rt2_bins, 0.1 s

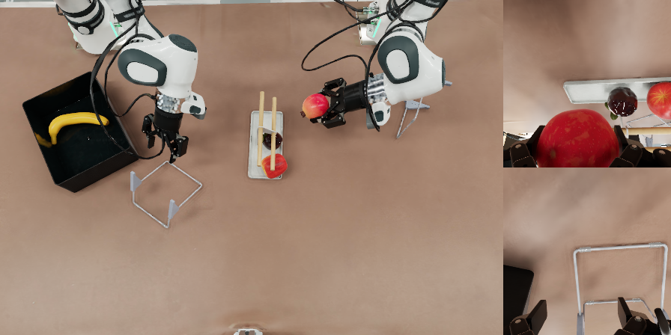R 481 -245 93, 47 -31 -83, 58 81 3, 82. L 347 206 119, -8 -78 -62, 99 -11 1, 79. Camera 869 35 1044, -34 -1 -94, 0 100 -1

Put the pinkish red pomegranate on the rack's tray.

0 128 127 128 126 127 129 22 126 123 123 127 129 130 146
